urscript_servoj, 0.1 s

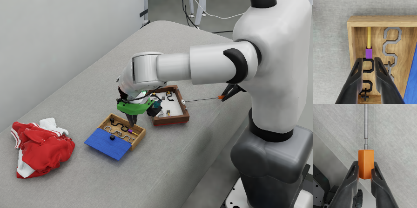R joints -8 -59 72 -19 30 -25 13, 124 -149 3, 49 36 -80, 70 -71 10, 12. L joints -87 31 -125 22 46 -25 -37, 284 159 50, -4 -6 -100, 1 100 -6, 12. Camera -232 934 895, 38 -67 -64, -87 -50 1
servoj([-0.1319, -1.0308, 1.2627, -0.3238, 0.5157, -0.4356, 0.2279]) # right
rq_move(182) # right
servoj([-1.5197, 0.5360, -2.1817, 0.3754, 0.7992, -0.4402, -0.6500]) # left
rq_move(179) # left

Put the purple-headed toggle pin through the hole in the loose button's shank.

rq_move(255) # right
servoj([-1.4714, 0.4583, -2.1919, 0.5374, 0.8095, -0.3793, -0.7024]) # left
rq_move(171) # left
